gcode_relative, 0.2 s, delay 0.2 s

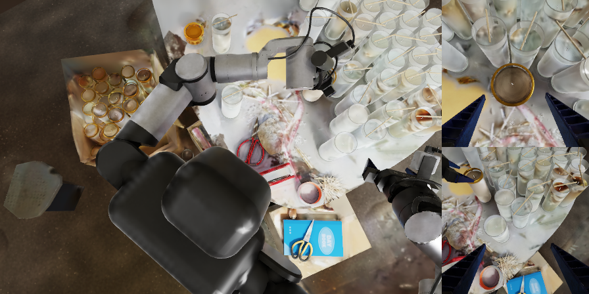R 429 -323 293, 65 28 -70, 40 -92 0, 102. L 605 -38 189, 58 -24 -78, -38 -92 0, 94. Camera 60 -39 1023, 17 14 -98, 62 -79 0

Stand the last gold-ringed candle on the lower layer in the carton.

T1 G91 G1 X0.0 Y0.0 Z0.0 A0.0 B0.0 C0.0 S102.9
T2 G91 G1 X10.7 Y-4.4 Z-13.4 A0.0 B-0.1 C-0.2 S95.0
